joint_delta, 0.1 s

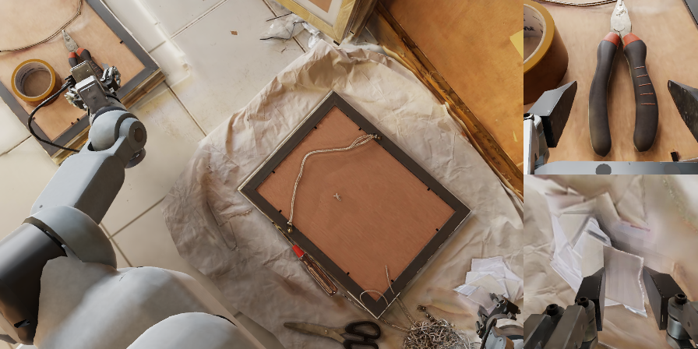R joints -60 56 8 75 129 -1 44, 440 -317 29, 36 13 -93, -92 -13 -37, 32. L joints 86 -75 -49 -79 -54 -1 -44, 206 642 57, 18 74 -65, 97 -25 -1, 75. Camera 137 47 1329, 13 13 -98, 69 -72 0

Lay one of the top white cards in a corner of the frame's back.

R486479515558514518533488 L539505496408480525451501
